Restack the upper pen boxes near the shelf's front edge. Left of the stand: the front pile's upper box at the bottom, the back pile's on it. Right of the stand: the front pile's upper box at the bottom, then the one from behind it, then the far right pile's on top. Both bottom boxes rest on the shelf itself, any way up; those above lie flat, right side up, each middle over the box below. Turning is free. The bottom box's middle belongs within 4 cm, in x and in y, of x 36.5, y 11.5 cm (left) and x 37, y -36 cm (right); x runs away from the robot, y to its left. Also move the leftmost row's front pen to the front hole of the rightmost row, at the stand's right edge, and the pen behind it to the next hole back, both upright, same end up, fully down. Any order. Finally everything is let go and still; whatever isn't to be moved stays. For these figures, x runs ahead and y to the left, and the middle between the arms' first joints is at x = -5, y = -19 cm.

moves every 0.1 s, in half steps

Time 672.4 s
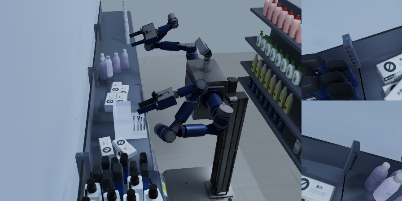C535 R466709736406532491482472594086e498735770 L485713542407536490502530596086e519738525

R494532477507486490500 L492528509498508489500
R488562453515474479500 L484556513495514475500
R485580441519466472500 L478576519495518468500e513538475
R484586435519462469500e505544511 L474584521495520465500e519542465
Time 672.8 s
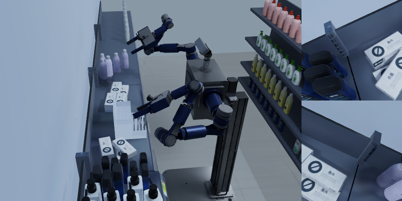C535 R463722726415548478459466585086e497742769 L481725547415552500519531593086e520744524

R485588434519462469500e510540514 L476588517493522464500
R485588437520464470500 L476588520493522464500
R485588434519464469500 L475588519493520464500
R485586434519464469500 L475586519493522464500e511526488
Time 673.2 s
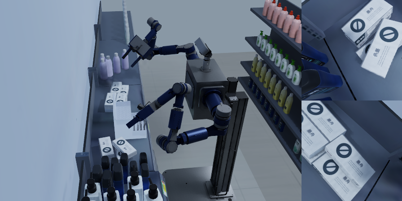C535 R459742712437570466430468564087e498750768 L475744552433574510543528586086e522753522

R485586437519464469500 L475584522493522464500e508520491
R485586437519462469500 L476584520493520464500
R486586435520462470500 L476584520493520464500
R486586435520464470500 L476586520493522464500
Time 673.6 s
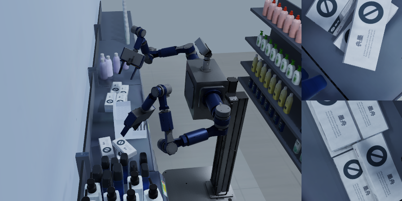C535 R456762699465587465409479537087e497754760 L470763557458589514563518575086e522756524

R486584435519464469500 L476584520493522464500
R486584435519462469500 L476582520493520464500
R487576440518466474500 L480572518494518467500
R490568444517470475500 L483564515493516471500
